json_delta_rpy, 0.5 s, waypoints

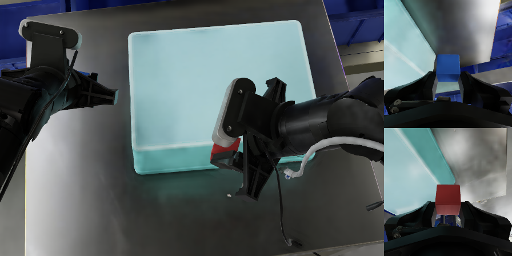R 270 -41 186, 23 52 -82, -91 42 1, 34. L 424 164 150, 58 -13 -80, 31 95 7, 33. Camera 66 29 763, 38 -5 -92, -14 -99 0

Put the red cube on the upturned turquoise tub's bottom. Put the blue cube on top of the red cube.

{"right": {"position": {"x": 118.0, "y": -20.3, "z": 4.7}, "rotation": {"roll": 0.1, "pitch": -1.7, "yaw": -23.1}, "grip": 0.24}, "left": {"position": {"x": -7.8, "y": -66.2, "z": 36.6}, "rotation": {"roll": -3.2, "pitch": 0.5, "yaw": -16.9}, "grip": 0.24}}
